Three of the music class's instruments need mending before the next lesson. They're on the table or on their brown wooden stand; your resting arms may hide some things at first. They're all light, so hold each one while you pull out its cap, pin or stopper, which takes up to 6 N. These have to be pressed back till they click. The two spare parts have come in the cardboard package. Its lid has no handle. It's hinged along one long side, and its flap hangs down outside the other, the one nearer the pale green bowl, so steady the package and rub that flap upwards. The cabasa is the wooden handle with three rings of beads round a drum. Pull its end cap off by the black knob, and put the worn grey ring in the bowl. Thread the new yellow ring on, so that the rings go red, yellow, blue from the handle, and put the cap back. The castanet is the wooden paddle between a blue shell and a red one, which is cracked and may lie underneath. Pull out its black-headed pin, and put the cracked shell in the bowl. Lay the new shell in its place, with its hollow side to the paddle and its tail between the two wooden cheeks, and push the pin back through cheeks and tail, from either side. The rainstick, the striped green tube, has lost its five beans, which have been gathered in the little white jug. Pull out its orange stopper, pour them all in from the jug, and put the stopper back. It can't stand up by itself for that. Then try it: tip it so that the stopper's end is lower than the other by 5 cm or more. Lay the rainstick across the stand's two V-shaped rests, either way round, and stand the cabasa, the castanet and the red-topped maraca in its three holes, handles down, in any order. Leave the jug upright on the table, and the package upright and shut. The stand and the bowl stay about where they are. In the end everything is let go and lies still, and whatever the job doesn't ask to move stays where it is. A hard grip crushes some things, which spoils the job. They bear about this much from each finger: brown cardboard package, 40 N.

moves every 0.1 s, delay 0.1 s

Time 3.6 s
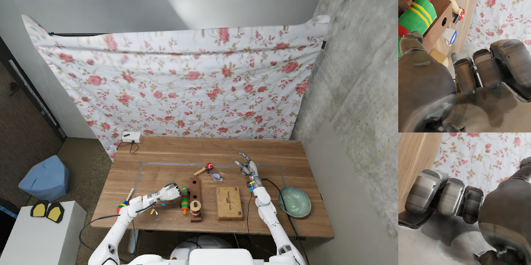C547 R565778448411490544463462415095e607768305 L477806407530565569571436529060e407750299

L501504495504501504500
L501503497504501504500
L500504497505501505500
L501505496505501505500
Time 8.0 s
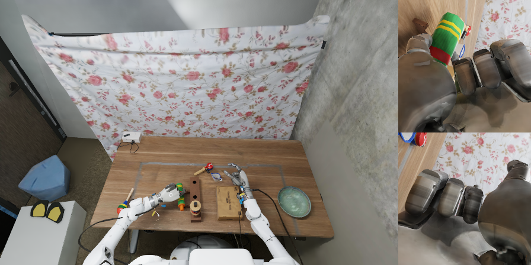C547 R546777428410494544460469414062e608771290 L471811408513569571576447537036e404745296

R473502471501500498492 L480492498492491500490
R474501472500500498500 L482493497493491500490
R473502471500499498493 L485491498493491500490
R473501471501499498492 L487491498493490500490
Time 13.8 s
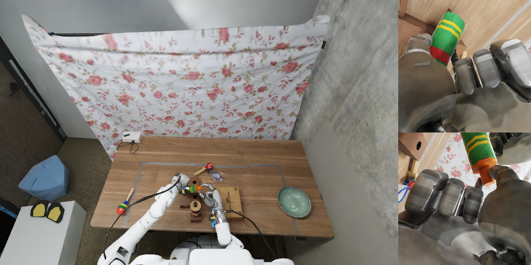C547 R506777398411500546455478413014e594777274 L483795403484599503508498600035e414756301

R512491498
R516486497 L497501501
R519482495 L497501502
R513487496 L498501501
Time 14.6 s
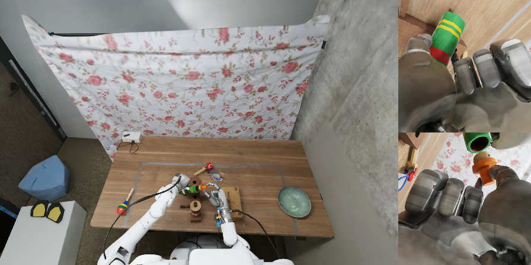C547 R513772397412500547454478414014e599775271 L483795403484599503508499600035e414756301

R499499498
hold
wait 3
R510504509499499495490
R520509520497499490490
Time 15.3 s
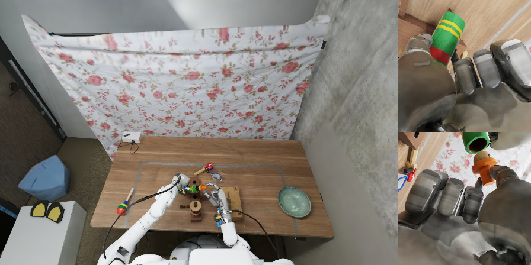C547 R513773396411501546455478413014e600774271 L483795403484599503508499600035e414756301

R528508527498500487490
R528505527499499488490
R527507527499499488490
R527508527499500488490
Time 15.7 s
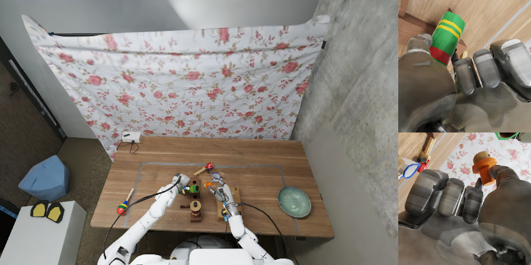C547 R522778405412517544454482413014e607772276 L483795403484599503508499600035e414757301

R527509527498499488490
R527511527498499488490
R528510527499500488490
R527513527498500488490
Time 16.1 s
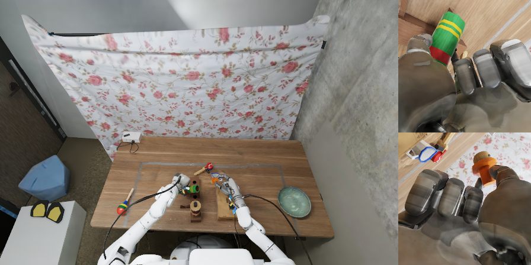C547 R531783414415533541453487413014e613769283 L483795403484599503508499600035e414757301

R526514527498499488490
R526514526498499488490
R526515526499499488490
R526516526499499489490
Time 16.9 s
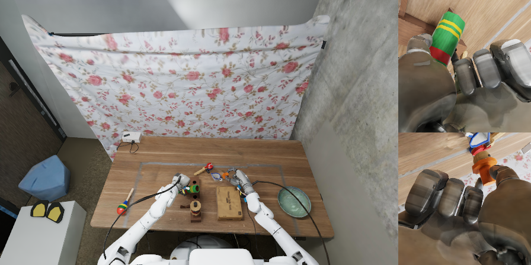C547 R550797432429560536453497412014e619762298 L483795403484599503508499600035e414757301

R523518524499499490490
R522520523499499490490
R522520523498499490490
R519520521498500491490
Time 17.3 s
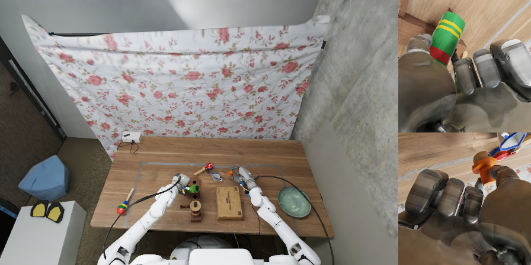C547 R558806440437571532455501411014e619760306 L483795403484599503508499600035e414757301

R515518518499500493490
R509516513499499495490
R508513511499500496490
R507509510500500497490
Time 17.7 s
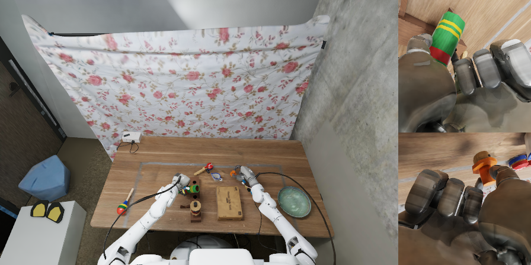C547 R564814446444577531456504410014e617759312 L483795403484599503508499600035e414757301

R503505507
R501506504
R499506502
R499507501
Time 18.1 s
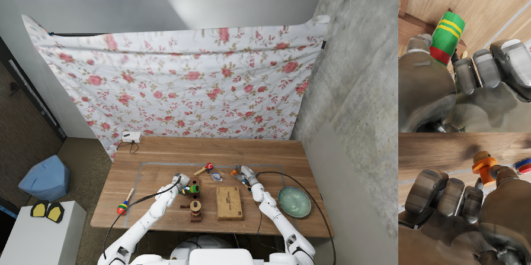C547 R566817448446578530456504410014e616759314 L483795403484599503508499600035e414757301

R499506502
R499506502
R499506502
R500504502
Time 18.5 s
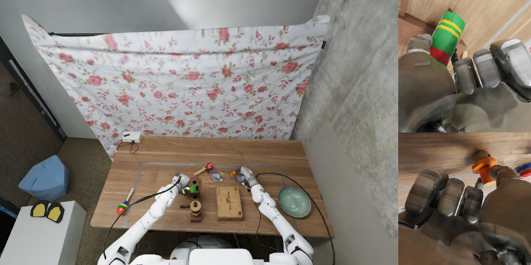C547 R565820448446578530456504410014e615759315 L483795403484599503508499600035e414757301

R500501502500500500524
R500501501499500499524
R500501500499500499518
hold
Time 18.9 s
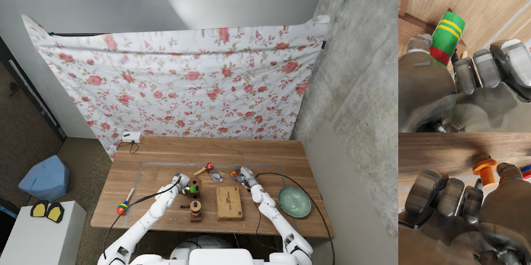C547 R565821448446579530456504410032e614759315 L483795403484599503508499600035e414757301

hold
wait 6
R505488498
R509475495
R497474492498500498510
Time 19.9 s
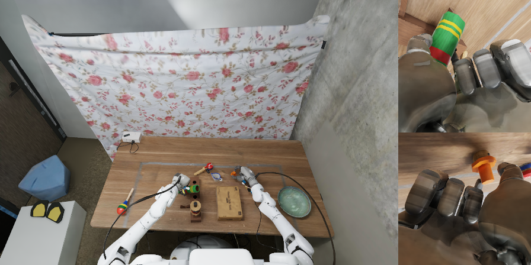C547 R566818448446579530456504410033e615759314 L483795403484599503508499600035e414757301

R481481490496500495510
R464488489495499494516
R459493491494500494512
R458495493495500495506
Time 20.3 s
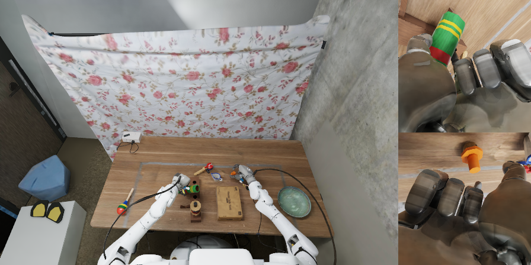C547 R561812444454585525455502411050e618757314 L483795403484599503508499600035e414757301

R467494495497499497500
R474496496498500498511
R478499496498502498512
R476500495499502498507
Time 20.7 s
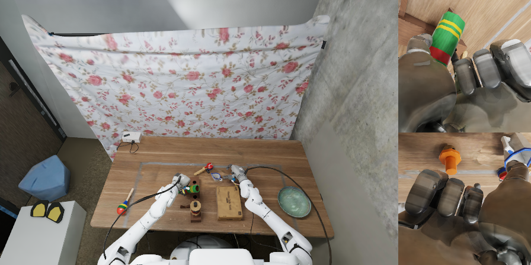C547 R550811442459588522454500411060e613759317 L483795403484599503508499600035e414757301

R479500496
R483500497499501499500
R488500498
R488499498499500500500
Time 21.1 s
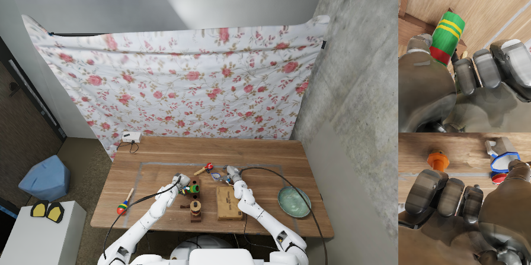C547 R544811441462590522452501412063e609760319 L483795403484599503508499600035e414757301

R490500498499501500500
R489500498
R488500497499500499500
R492499498
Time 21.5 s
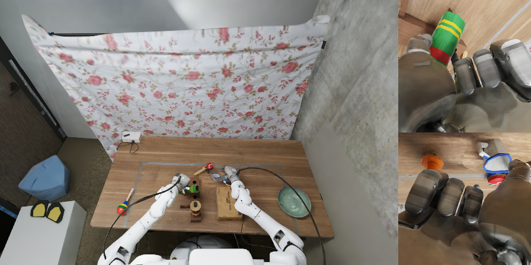C547 R541812440463590521450500413063e607761321 L483795403484599503508499600035e414757301

R495498500
R497499500
R498500500
R498501500
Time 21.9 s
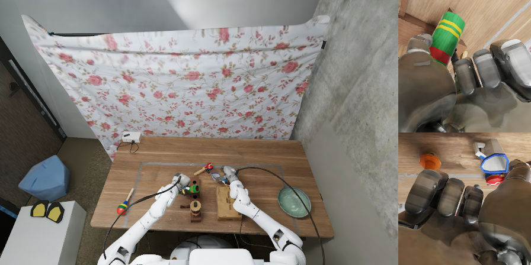C547 R540811440463591521451500413063e606761321 L483795403484599503508499600035e414757301

R498500500
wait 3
R498510501500500500506
R497518503500500500506
R497521503
R498518501
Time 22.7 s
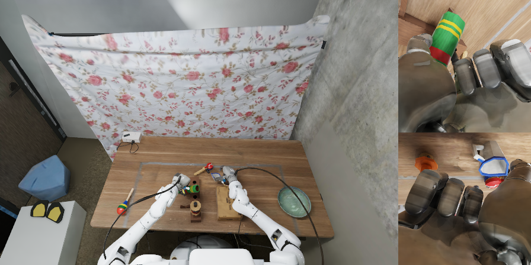C547 R538815441463591521451500413068e604762322 L483795403484599503508499600035e414757301

R498514500
R498511500
R498510500
R498510500
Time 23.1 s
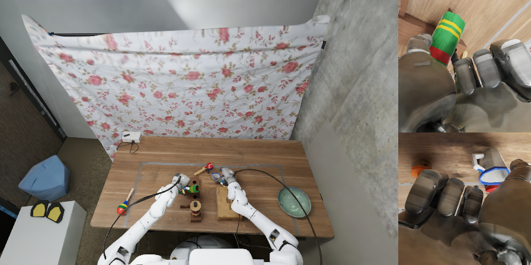C547 R538819442463591521451500413068e602763322 L483795403484599503508499600035e414757301

R498509500
R498509500
R499507500
R500504499500500500495
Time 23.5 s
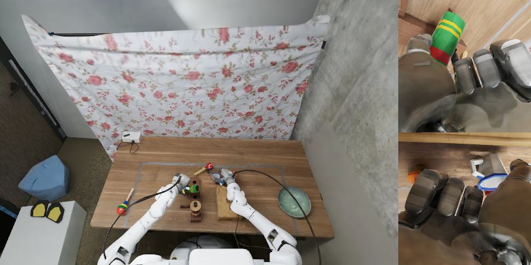C547 R537822442463591521451500413068e601763322 L483795403484599503508499600035e414757301

R500502499500500500495
R500501499500500500493
R500501499500500500493
R500501499500500500493
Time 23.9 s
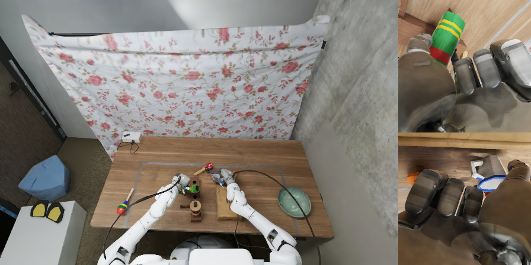C547 R537823442463591521451500413061e600763322 L483795403484599503508499600035e414757301

R500501499500500500493
R500501500500500500493
R500501500500500500493
R501500500500500500493
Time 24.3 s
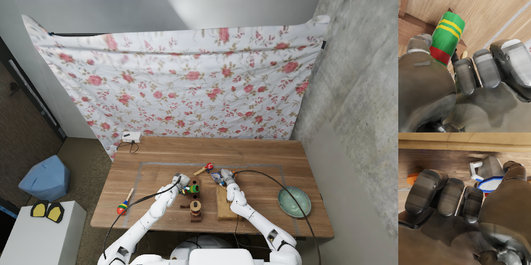C547 R537823442463591521451500413048e600763322 L483795403484599503508499600035e414757301

R501500500500500500493
R500500500500500500493
R501500500500500500493
R501500500500500500495
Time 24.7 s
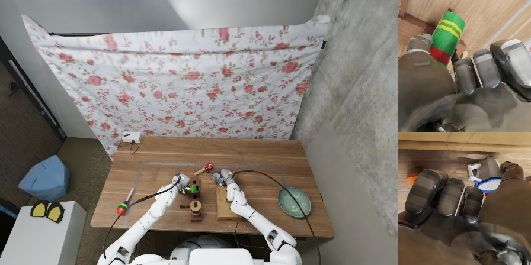C547 R537823442463591521451500413042e600763322 L483795403484599503508499600035e414757301

R501500500500500500495
R501500500500500500507
hold
hold
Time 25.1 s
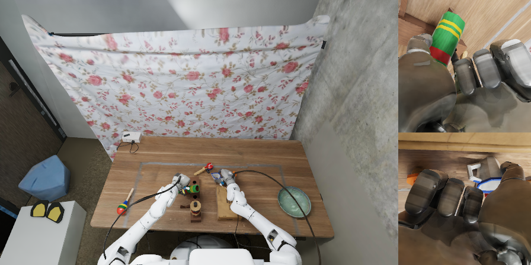C547 R537823442463591521451500413042e601763322 L483795403484599503508499600035e414757302

hold
R500487500 L509495508494500495490
R500473500 L519491516488501489490
R498464499502494499500 L523485523488501486490
R498462499503488497500 L522484523488500486490
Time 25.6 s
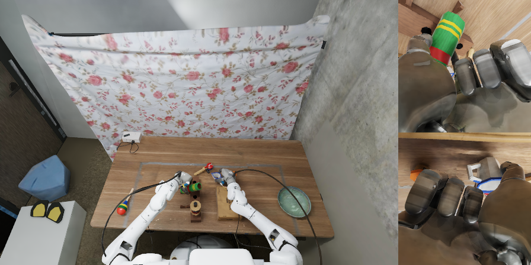C547 R537818441463591519452499412042e603762322 L488794406494599491510509599035e417757308

R500466496503484494500 L522485518487500486490
R499469494504482494500 L522486514487500486490e512491530
R498470493504481494500 L522486507488500487490e507490524
R500471493503482494500 L521488502488500488490
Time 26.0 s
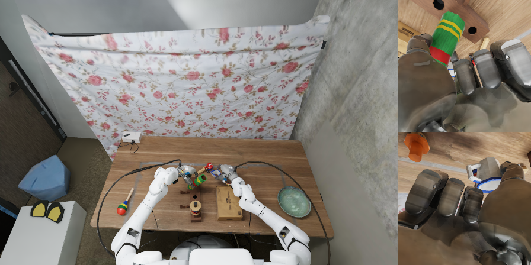C547 R536806438465593514473505404042e613754323 L498789411514595473514525596035e424756319

R500470494503482494500 L524489492487501487490
R500470494504481494500 L524489486486501486490
R500471494504482493500 L522489481486500486490e500498502
R501472495503483493500 L521489477487500487490e495498498
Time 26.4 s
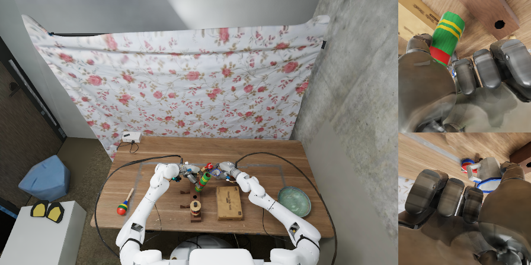C547 R535796434469595509500510400042e622746325 L508784406532584456522539589035e427755324

R501480499502489496500 L511496484492500493490
R502482500502491497500 L512496480493501493490
R501482496502488496500 L516494473491500491490
R500481497503489496500 L515494474491500491490e493501491
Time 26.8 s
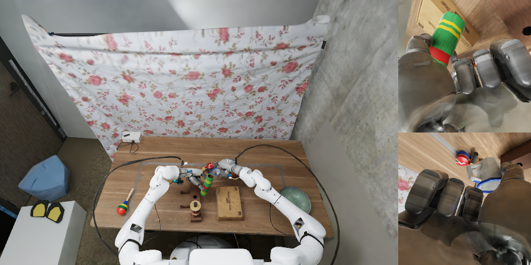C547 R534789431474596506519511403042e625739327 L514781399542572445527547584035e426756322

R501480499503489496500 L514494473491501491490e490500490
R500480496502487496500 L513496471491501492490
R501480498502489496500 L515496470491501492490
R501477498503487495500 L508498483495500495490
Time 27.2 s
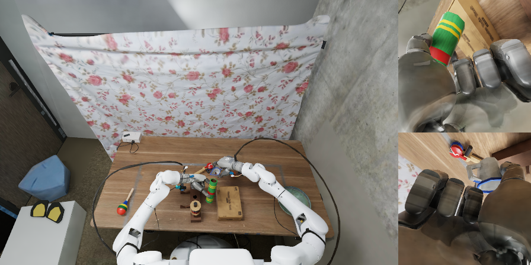C547 R534782428478597504537512408042e625734330 L520778388550559436535554577035e424757319

R499474495503483494500 L502499495e493496498
R498470496503482494500 Le492493501
R497468497503482495500
R497468496504482495500
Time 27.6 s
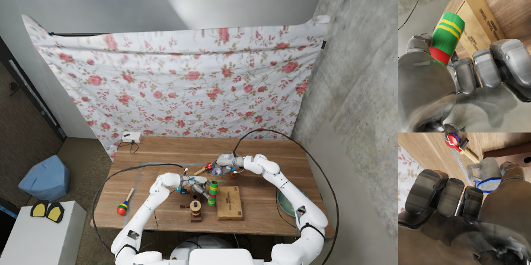C547 R533773425485599502558511419042e624728336 L522778385552555435536555576035e423757317

R498469496504482494500
R497469496503482494500
R496469496503482494500
R496469496504482495500 Le494494502
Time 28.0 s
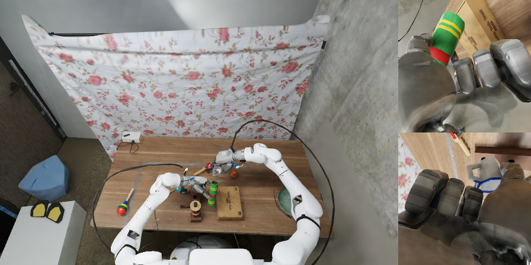C547 R533763421492600503578508438042e618720345 L522778385552556435536555576035e423757317

R496469496504482495500 Le494494502
R497470496504482494500
R496471496503484494500
R497479499502490496500
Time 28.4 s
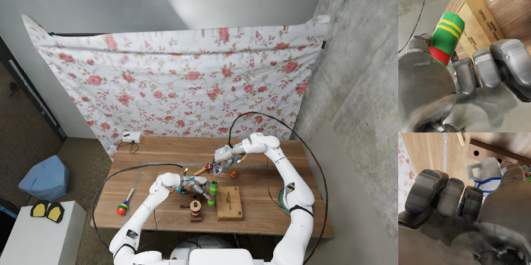C547 R532752418498600505592504460042e609711353 L521778385552556435536555576035e422756317

R498485498505492496500
R498488495508492495500
R496488494508492495500
R498491497505495498500
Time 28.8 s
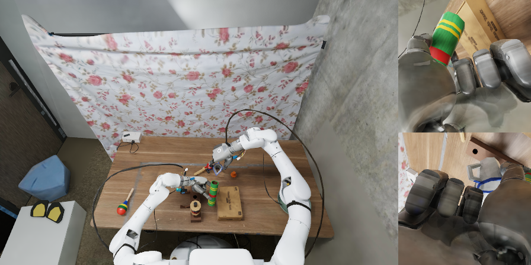C547 R531747416503599512596501472042e605705356 L522778385552556435536555575035e422756317

R499496497508498497500
R498499494512499496500
R496498491512499498500 Le496496501
R497500491512499498500 Le496495501
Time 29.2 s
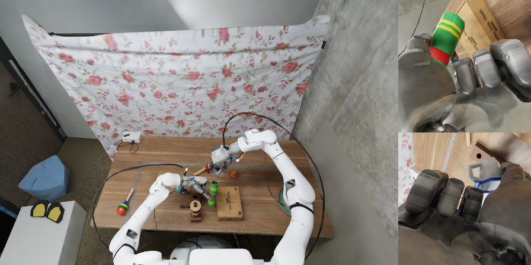C547 R531746415507597525597499474042e609706354 L522778385552555435536555575035e421755317

R497501491513499497500e521508485
R496501490512499497500e519506486
R498500493507499498500
R499500497
